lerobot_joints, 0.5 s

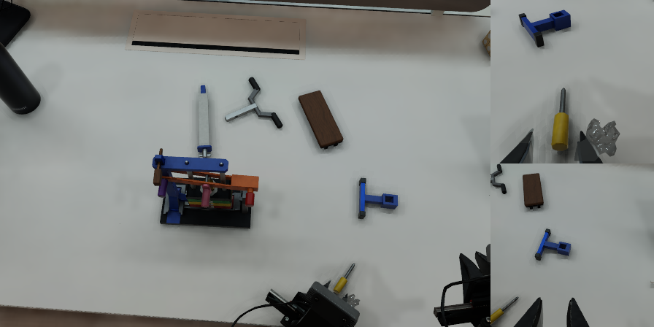R joints -4 45 42 -31 -11 -8, 284 -287 211, 81 14 -57, 17 -99 0, 19. L joints -69 127 56 48 -33 -12, 264 -145 24, 77 -53 -36, -57 -82 0, 31. Camera 149 0 765, 42 2 -91, 5 -100 0
{"right_j1.pos": -3.6, "right_j2.pos": 44.6, "right_j3.pos": 41.5, "right_j4.pos": -30.6, "right_j5.pos": -11.0, "right_j6.pos": -8.1, "right_grip.pos": 21, "left_j1.pos": -69.4, "left_j2.pos": 126.9, "left_j3.pos": 55.6, "left_j4.pos": 47.7, "left_j5.pos": -33.3, "left_j6.pos": -12.3, "left_grip.pos": 34}

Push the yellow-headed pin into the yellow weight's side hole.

{"right_j1.pos": -3.6, "right_j2.pos": 44.6, "right_j3.pos": 41.5, "right_j4.pos": -30.6, "right_j5.pos": -11.0, "right_j6.pos": -8.1, "right_grip.pos": 21, "left_j1.pos": -67.9, "left_j2.pos": 130.3, "left_j3.pos": 59.0, "left_j4.pos": 47.9, "left_j5.pos": -31.4, "left_j6.pos": -11.6, "left_grip.pos": 35}
